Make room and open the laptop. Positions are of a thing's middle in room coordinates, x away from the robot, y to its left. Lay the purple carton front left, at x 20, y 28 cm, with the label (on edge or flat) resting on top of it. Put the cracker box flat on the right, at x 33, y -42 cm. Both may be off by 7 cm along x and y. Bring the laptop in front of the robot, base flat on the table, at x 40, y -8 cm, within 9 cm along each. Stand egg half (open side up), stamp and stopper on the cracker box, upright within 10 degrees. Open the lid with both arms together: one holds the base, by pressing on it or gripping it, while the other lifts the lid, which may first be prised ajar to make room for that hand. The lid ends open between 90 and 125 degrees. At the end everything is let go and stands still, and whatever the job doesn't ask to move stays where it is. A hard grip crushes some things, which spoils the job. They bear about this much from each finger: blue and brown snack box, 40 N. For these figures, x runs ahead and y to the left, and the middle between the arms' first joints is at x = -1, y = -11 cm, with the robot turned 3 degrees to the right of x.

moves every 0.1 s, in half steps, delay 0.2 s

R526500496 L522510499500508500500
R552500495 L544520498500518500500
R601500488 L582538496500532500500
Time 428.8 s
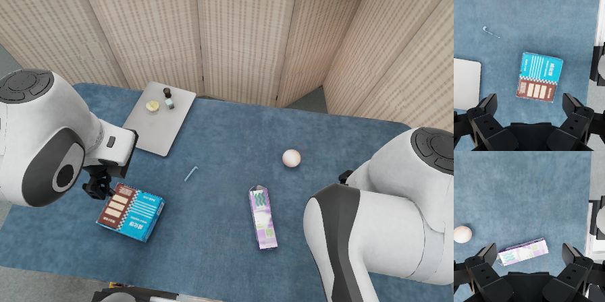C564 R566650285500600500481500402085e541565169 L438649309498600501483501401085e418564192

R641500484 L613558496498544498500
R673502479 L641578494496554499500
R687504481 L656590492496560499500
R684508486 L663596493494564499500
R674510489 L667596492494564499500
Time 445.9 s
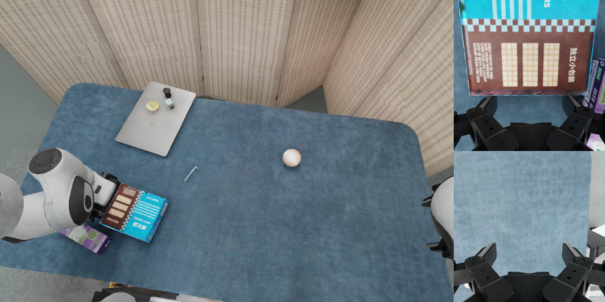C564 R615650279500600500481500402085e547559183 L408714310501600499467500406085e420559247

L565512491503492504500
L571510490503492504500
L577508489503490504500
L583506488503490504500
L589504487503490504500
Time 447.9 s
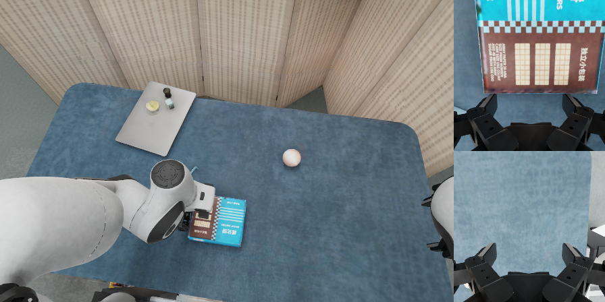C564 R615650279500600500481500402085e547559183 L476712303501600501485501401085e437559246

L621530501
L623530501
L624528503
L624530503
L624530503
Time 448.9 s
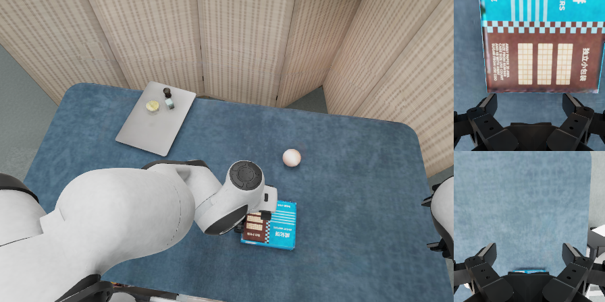C564 R615650279500600500481500402085e547559183 L516711301501600500485500401085e452566253

L626534504
L626536504
L620536505
L616536506
L584532506
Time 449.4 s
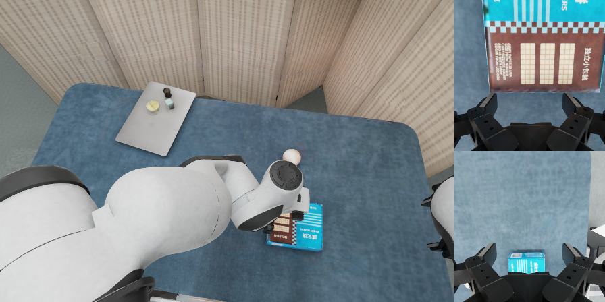C564 R615650279500600500481500402085e547559183 L537711301501600500485500401085e461571256

L554530508
L508506511501496504500
L474480514501496504500
L443456526503484504500
L418434536503472504500
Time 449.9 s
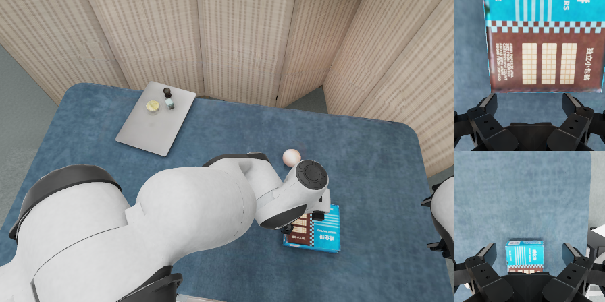C564 R615650279500600500481500402085e547559183 L548711301501600499485499401085e466575258

L376446550502452502489
L343468559500436502489
L319492564500426502483
L313508565500422500493
L320512566502422500486
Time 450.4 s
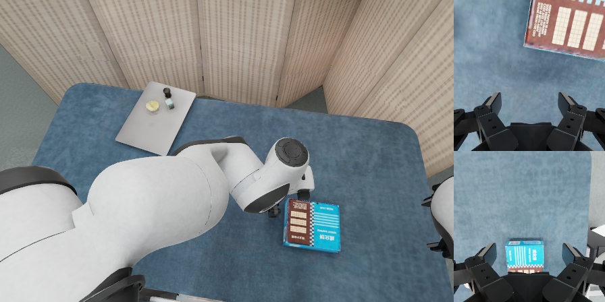C564 R615650279500600500481500402085e547559183 L532702311499600499506499400074e457569256

L325512565504422497493
L332510566504420497486
L334508566504420497493
L347506562504426499487
L359506559504432499495
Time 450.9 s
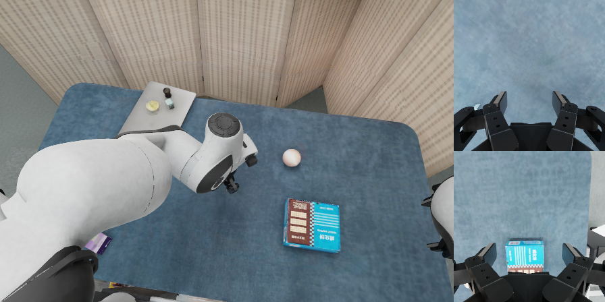C564 R615650279500600500481500402085e547559183 L498702326499600498551499414056e446564255

L397516543504446499493
L427528529504458499500
L465528513504472499500
L488526502502484500500
L502524500502490500500
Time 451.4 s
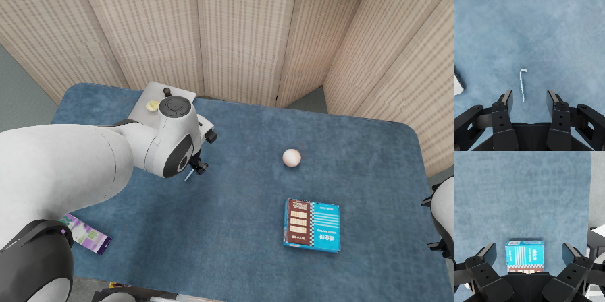C564 R615650279500600500481500402085e547559183 L474702337500600498577499437045e440563256

L504522501502492500500
L504522501502492500500
L502522502502494500500
L502522502
L502520502
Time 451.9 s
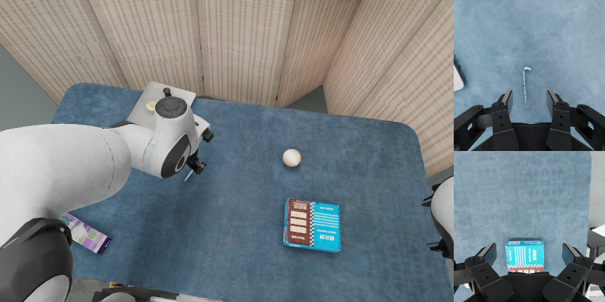C564 R615650279500600500481500402085e547559183 L473703337500600499580499440045e439563256

L500514502
L499506504
L499500504
L499494504
L501494504
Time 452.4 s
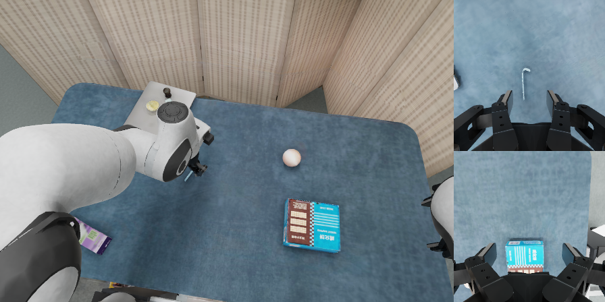C564 R615650279500600500481500402085e547559183 L473706336500600499581499441045e441564258

L503494504
L503494504
L502494502
L500496500
hold
hold
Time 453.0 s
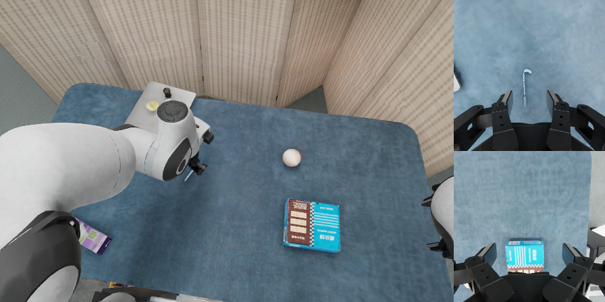C564 R615650279500600500481500402085e547559183 L473706337500600500581499441045e441564259

hold
L490518499
L480538503
L480556503
L484572502
L490576501
L498574500
L500554502
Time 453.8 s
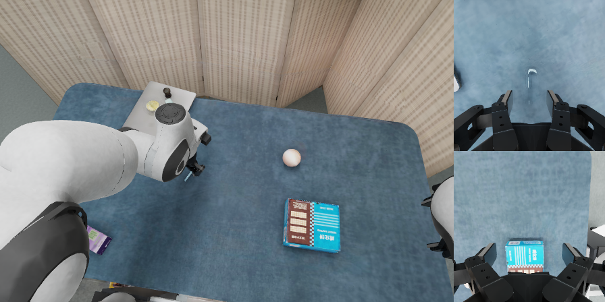C564 R615650279500600500481500402085e547559183 L471710337500600499581499442045e442566261

L501534504
L501518508502502500460
L501510510502502500460
L501508510502502500460
L501508508502502500472
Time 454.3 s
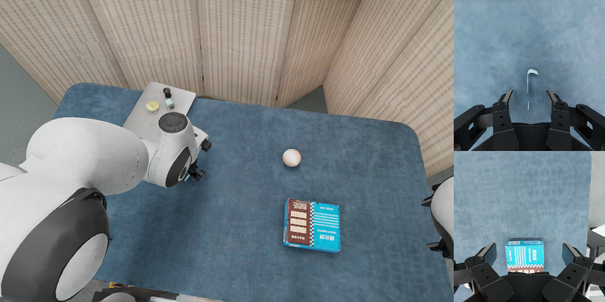C564 R615650279500600500481500402085e547559183 L471718336499600498581499442036e444569266

L501510508502502500487
L499510506
L499508504
L499508504
L499486504
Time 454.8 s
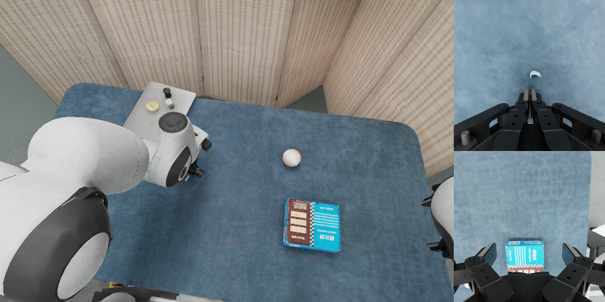C564 R615650279500600500481500402085e547559183 L471718337500600499581500441002e444569266

L498464502
L498446502
L498430498
L497434490
L495442482
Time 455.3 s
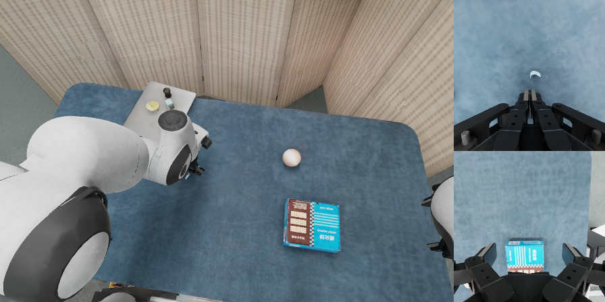C564 R615650279500600500481500402085e547559183 L471716339500600500581500441002e444569266

L495454479
L493466477
L492472475
L492472475
L493472479
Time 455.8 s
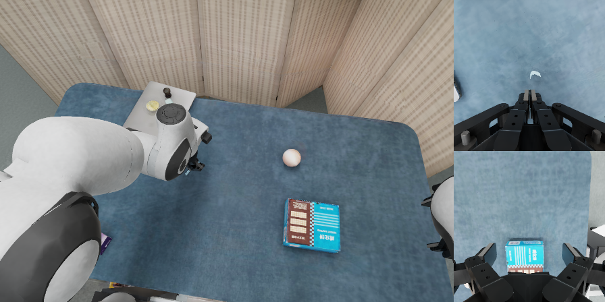C564 R615650279500600500481500402085e547559183 L472712340501600500581499442002e443567264

L493474483
L494482489
L497490492
hold
L500506500
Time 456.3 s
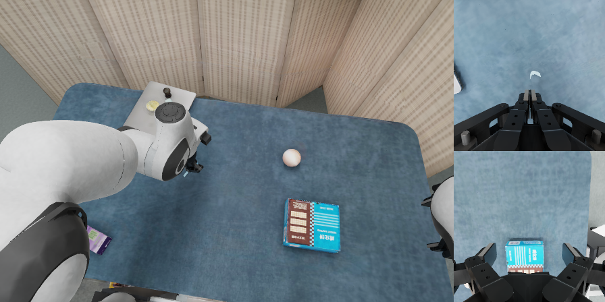C564 R615650279500600500481500402085e547559183 L471708338500600499580500440002e441565260

L503508504
L503506506
L503506508
L503506508
L503506508
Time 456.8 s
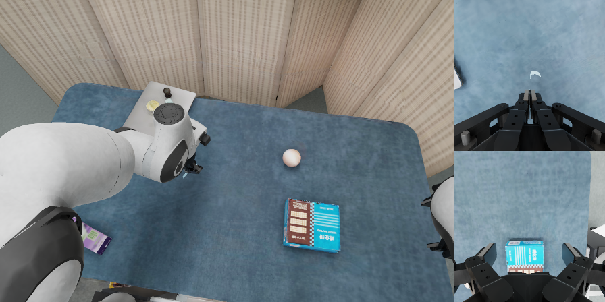C564 R615650279500600500481500402085e547559183 L471708337500600499581500441002e440564259

L503506508
L503506508
L503506508
L503480508
L501454506
L466436487500514500499
L428422464500526500499
L380430434498542498499
L344446409497552496499
L322462388497560496499
L319474378499562496499
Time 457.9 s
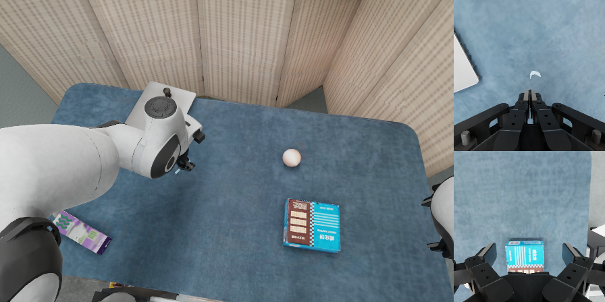C564 R615650279500600500481500402085e547559183 L463701337498600500573501432002e436562254

L327478379501564494499
L336480384503564493499
L343482389503564493499
L347482393503564493499
L350484394505564491499
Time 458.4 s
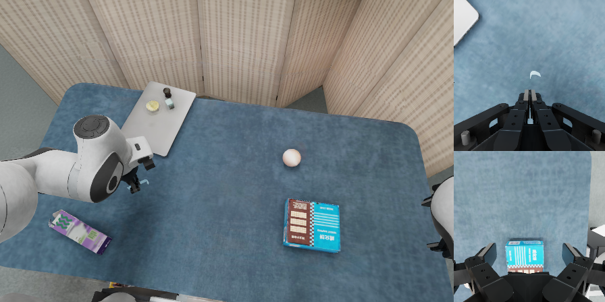C564 R615650279500600500481500402085e547559183 L428699320496600497543499410002e422557237

L352484396505564491499
L354486396505564491499
L358486397503564492499
L382504408503558492499
L402520421503550493499
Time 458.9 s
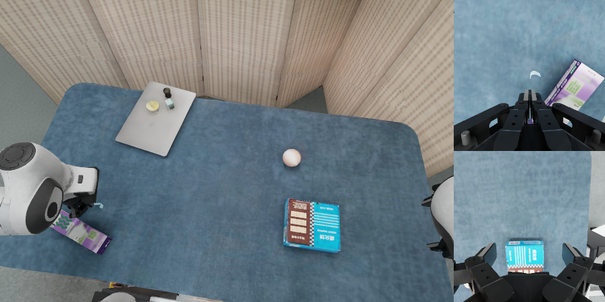C564 R615650279500600500481500402085e547559183 L395699304496600498505498400002e413557222

L448538447503536493499
L481550468503524495499
L502554484502516498499
L509558491498510498499
L509546493496508499499
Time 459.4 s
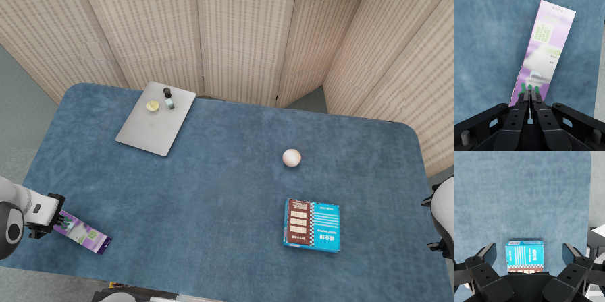C564 R615650279500600500481500402085e547559183 L378702293499600501483501401002e409558216

L509532495498506498499
L505518495
L504508497
L504504497
L506502497
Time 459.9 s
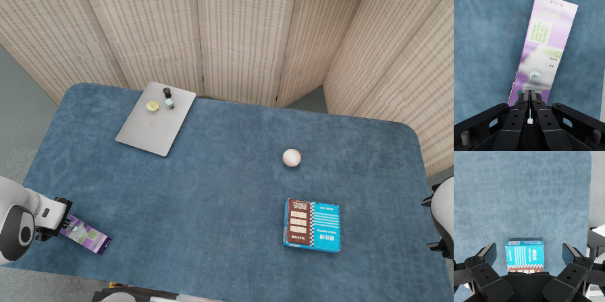C564 R615650279500600500481500402085e547559183 L379708292497600499480499402002e409558226

L506502497
L506502497
L506502497
L506502497
L506502497
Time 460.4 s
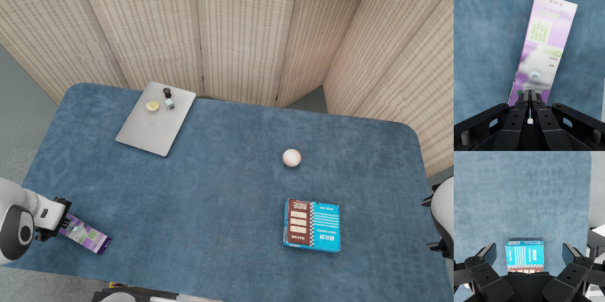C564 R615650279500600500481500402085e547559183 L378708292499600500479500402002e409558226

L504502497
hold
hold
hold
hold
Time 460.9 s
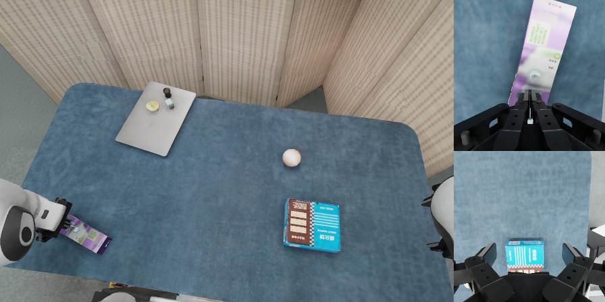C564 R615650279500600500481500402085e547559183 L379708292499600500479500402002e409558226

L500500500500500500529
L500498500500500500529
L500498500500500500527
L500498500500500500515
L500474500
L500448500
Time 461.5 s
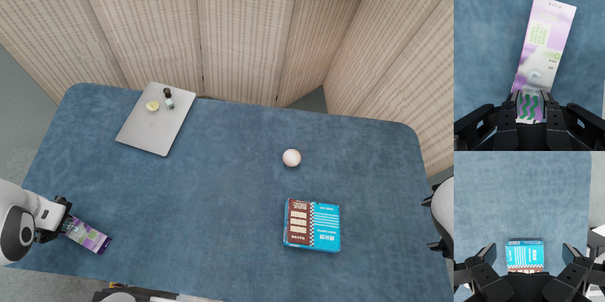C564 R615650279500600500481500402085e547559183 L379708292499600500479500402029e409558226

L509434535496488499500
L516422572494478499500
L530434623490460499500
L541454660486450498500
L548476679479446497500
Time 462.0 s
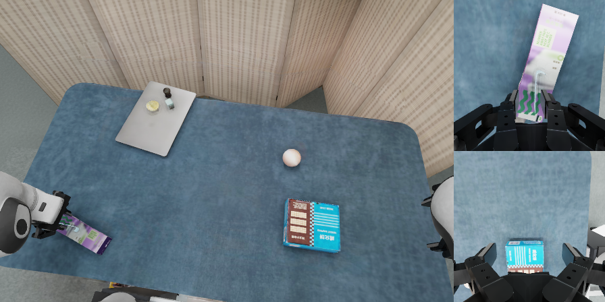C564 R615650279500600500481500402085e547559183 L381703296501600499484499401030e410558223

L543498686472444500500
L533512687468444503506
L527520690466444503506
L529520690469444498507
L531518691471442496500
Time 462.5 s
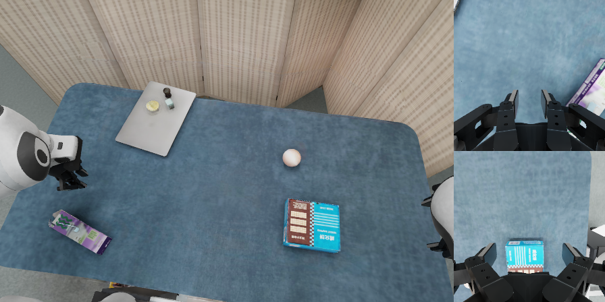C564 R615650279500600500481500402085e547559183 L392696327511599494518492402033e416559244

L536512693475442492500
L536508693476442489500
L538504693480442487500
L540504692480442485500
L542504694481442482505
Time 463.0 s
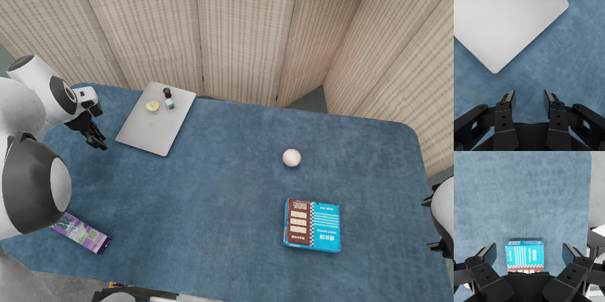C564 R615650279500600500481500402085e547559183 L400698360521597487549479416038e428573275

L544504696483442482505
L546504695485442482506
L548504695487442480500
L544508684489448481500
L540510670489452481500
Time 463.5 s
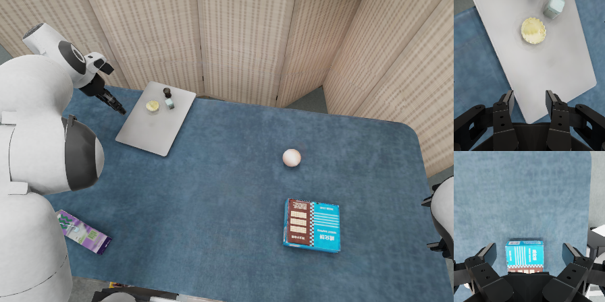C564 R615650279500600500481500402085e547559183 L409698394536593492573467440043e425593294

L530526627490466487500
L521538590493476491500
L511530551493486495500
L508512527493492495500
L506492513493494497500
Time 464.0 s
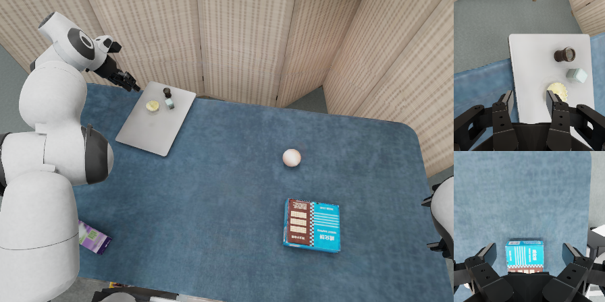C564 R615650279500600500481500402085e547559183 L415704418545590500582459460044e418617306

L505476509495494497500
L505474505495494497500
L504476501495496497500
L504482501495496497500
L500490500
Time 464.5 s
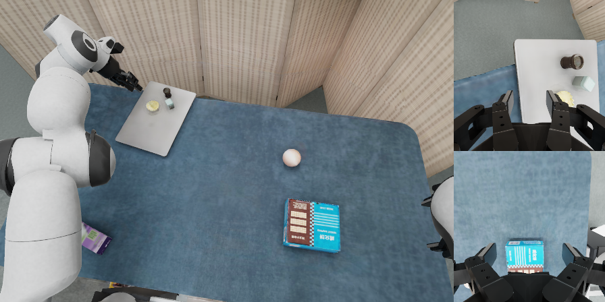C564 R615650279500600500481500402085e547559183 L415706421545589500582458462044e416624307

hold
L500506500
L500508498
L500506500
L500504500
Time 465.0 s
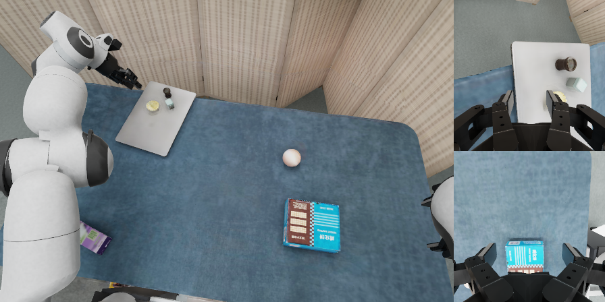C564 R615650279500600500481500402085e547559183 L415703421547588499582456464044e415625307

hold
hold
hold
hold
hold
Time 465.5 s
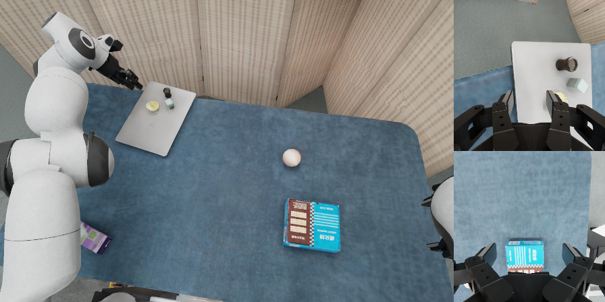C564 R615650279500600500481500402085e547559183 L416704421547588499582456464044e415625307

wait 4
L504512497
L508524497
L509534495
L511544494
L509552495
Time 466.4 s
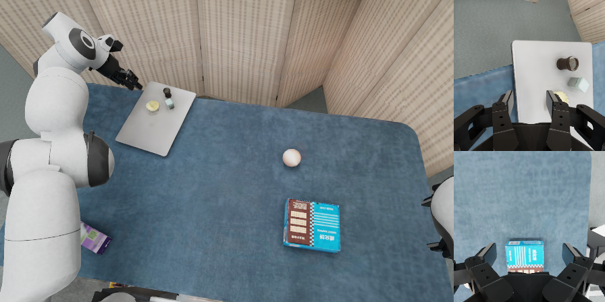C564 R615650279500600500481500402085e547559183 L416705421547588499582456463044e415626307

L509554495
L507548495
L506540497
L504530497
L504522497
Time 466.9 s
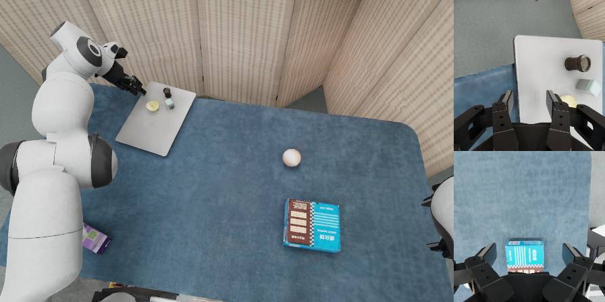C564 R615650279500600500481500402085e547559183 L417712420547588498582456465044e415628307

L504516497
L504512497
L504510497
L504510497
L502510498
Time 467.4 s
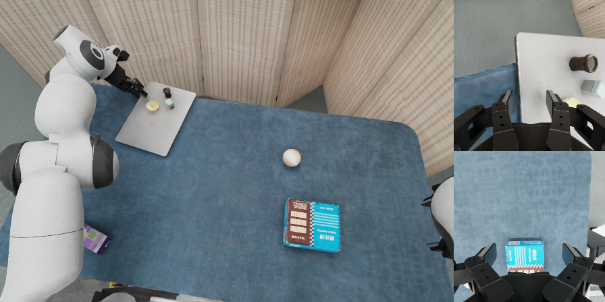C564 R615650279500600500481500402085e547559183 L418715420547588498583456465044e416630308

L502510498
L501508496
L501504496
L502498498
L504496497
L504496497
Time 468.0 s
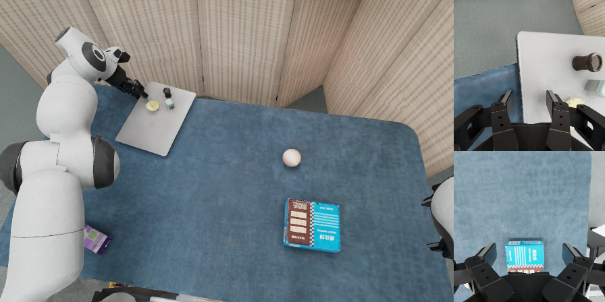C564 R615650279500600500481500402085e547559183 L418717420546589499583457464044e416629308

L504496497
hold
hold
hold
hold
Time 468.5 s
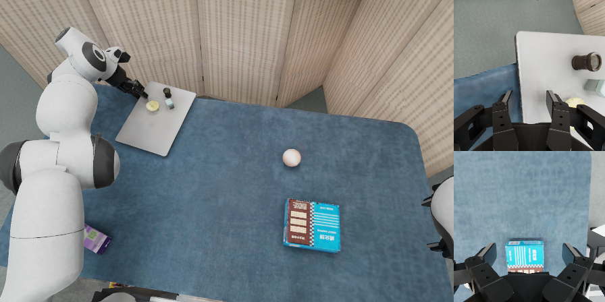C564 R615650279500600500481500402085e547559183 L418717420546589499583457463044e416628308

hold
L506498499
L512500496
L517500493
L523500493
L527500492
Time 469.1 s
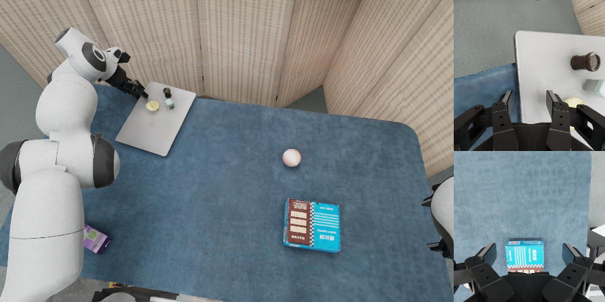C564 R615650279500600500481500402085e547559183 L418717419546589499582456464044e417628308

L531502492
L539502490500502500500
L553502486500506500500
L566502484498512498500
L582500482496516499500
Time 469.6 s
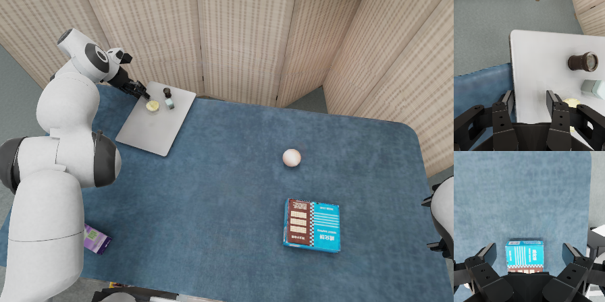C564 R615650279500600500481500402085e547559183 L420717419545589500583458464044e419624307

L594500479495520497500
L602500477493524497500
L607500473493526497500
L500500500500500500500
L500500500
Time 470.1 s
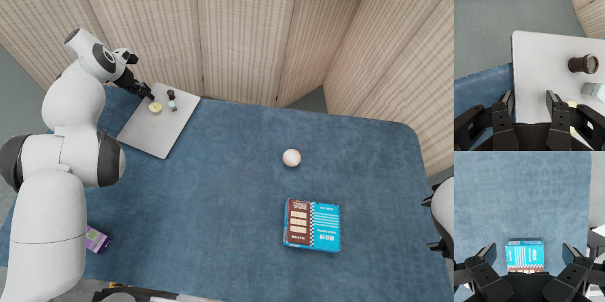C564 R615650279500600500481500402085e547559183 L424717418544590499582459459044e422622307

L494500501
L494500501
L494500501
L494500501
L496500501495502497500
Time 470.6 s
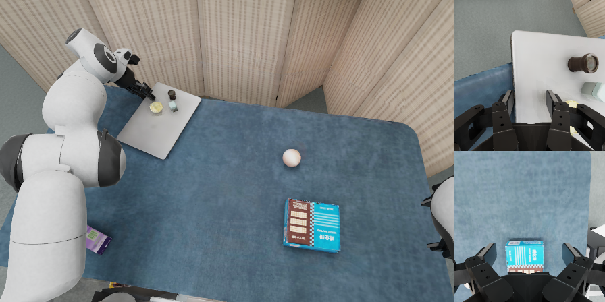C564 R615650279500600500481500402085e547559183 L425717418544590499581460457044e422622307

L498498498491508493500
L507498495491508495500
L519500491492510497500
L541500474492512501500
L560500455492514503500
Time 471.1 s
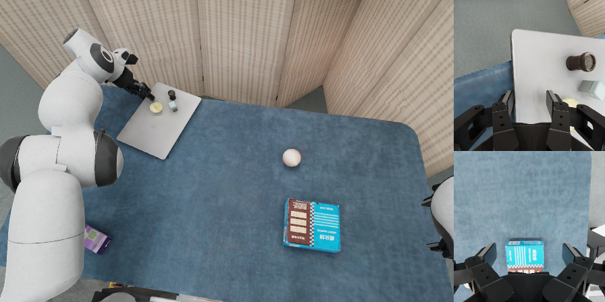C564 R615650279500600500481500402085e547559183 L425716417547588498580457458044e421622307

L575500443488516504500
L587500431486518504500
L592498422482518503500
L589496419482518503500
L585496417480518503500
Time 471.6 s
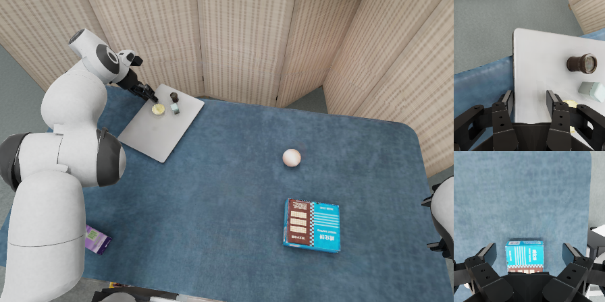C564 R615650279500600500481500402085e547559183 L430717415545589496579458456044e423619306

L500500500500500500500
L500500500
L490500512
L490500512
L490500512e493516505
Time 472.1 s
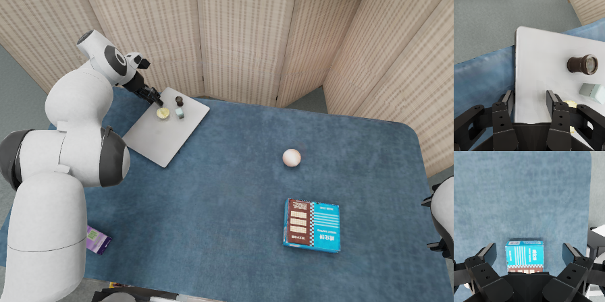C564 R615650279500600500481500402085e547559183 L434717411543590493579458455044e427616305

L490500512
L490500512
L490500512
L492500511
L493500511
L497500510
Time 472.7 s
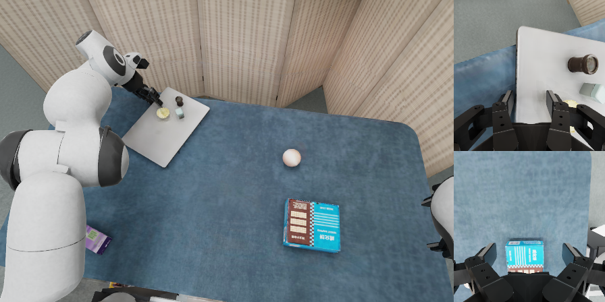C564 R615650279500600500481500402085e547559183 L433717411544590493579458455044e426616306

L499500510
L501504510
L501504506
L501504504
hold
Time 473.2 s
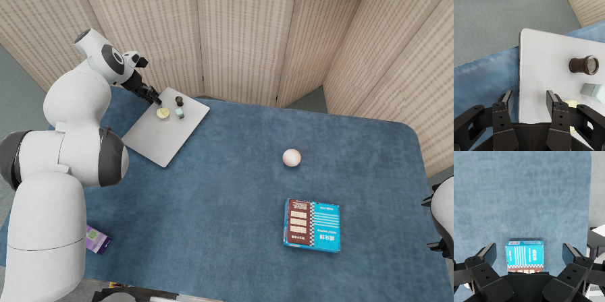C564 R615650279500600500481500402085e547559183 L433716413544590494579458455044e426617306

hold
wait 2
R480506515502496500500
R460514528504492499500
R423526553506482499500
R392538576510476501500
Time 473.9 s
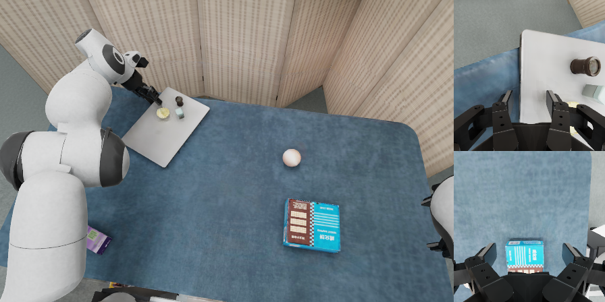C564 R615650279500600500482500402085e547559183 L433717413544590493579458455044e426618306

R366552592512470500493
R351558600514468502493
R347560601516468502491
R347560601516468502500
R349558600516468502495
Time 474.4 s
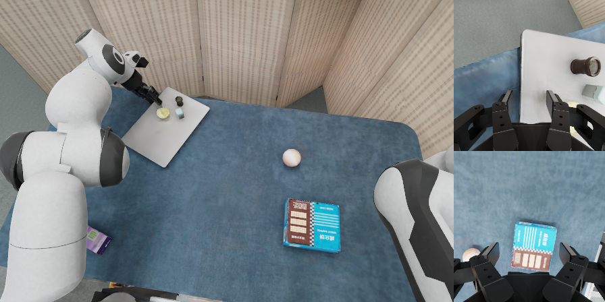C564 R595656294500600505500505400078e548559186 L433717413544590493579458455044e426618306

R349558600515468504500
R349558600515468504495
R351558602515468504500
R353558604513466504494
R356554607513466506500
